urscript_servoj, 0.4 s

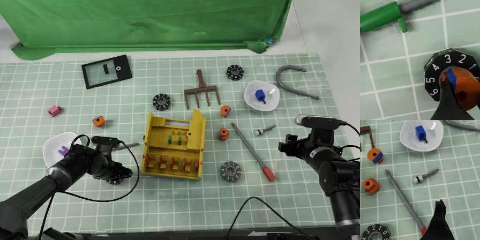R joints -6 55 -41 -1 41 1, 261 -324 202, 63 -7 -77, -8 -100 3, 53. L joints -22 81 -35 -2 40 -12, 211 207 42, 11 -7 -99, -13 -99 5, 29. Camera -1 -1 860, 44 0 -90, 0 -100 0
servoj([-0.1132, 0.9562, -0.7124, -0.0095, 0.7145, 0.0183]) # right
rq_move(120) # right
servoj([-0.3823, 1.4219, -0.6116, -0.0348, 0.7065, -0.2170]) # left
rq_move(180) # left

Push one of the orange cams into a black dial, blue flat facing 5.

servoj([-0.3939, 1.5277, -0.6802, -0.0132, 0.7897, -0.2383]) # left
rq_move(255) # left
